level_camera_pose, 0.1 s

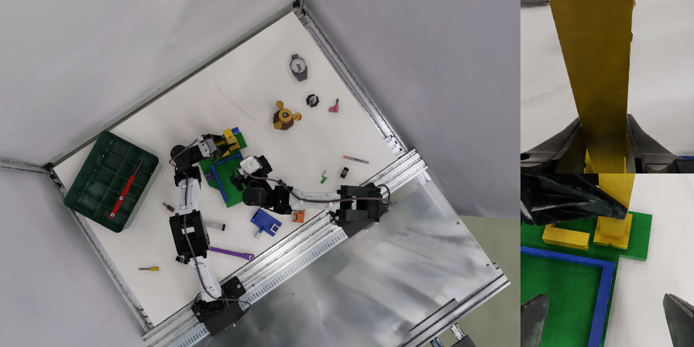R -52 1320 131, -51 42 75, 83 -1 56, 85. L -102 1336 220, 91 1 40, 40 -1 -91, 24. Camera 1425, 0 100 8, 100 0 0
R487830283449542575583499556085 L475834305591501540540499409024

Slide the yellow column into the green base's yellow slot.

L474835304591501540540499409000
